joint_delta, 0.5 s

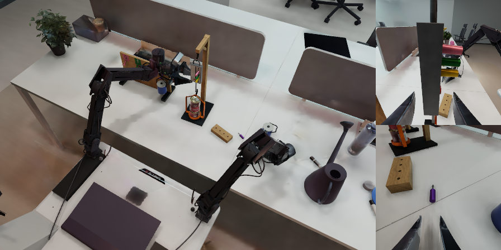R joints -26 129 80 -40 -67 -89, 425 -340 26, 41 82 -41, 89 -45 -3, 23. L joints -15 114 86 25 69 3, 451 11 283, 9 -100 -1, -100 -9 3, 46. Camera -399 -448 1189, 53 30 -80, 49 -87 0

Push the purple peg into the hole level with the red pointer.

R545496459639505613499
